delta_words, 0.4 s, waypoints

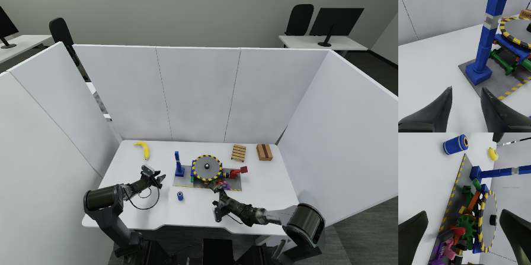R 69 831 335, -61 50 61, -22 -85 48, 98. L -220 838 454, 51 51 69, 81 -3 -58, 38. Camera 944, 0 73 68, 100 0 0

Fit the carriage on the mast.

R right 1 away 1 tipaway 0 open 1 L left 107 down 17 near 67 tipnear 8 ccw 31 tipleft 3 open 1
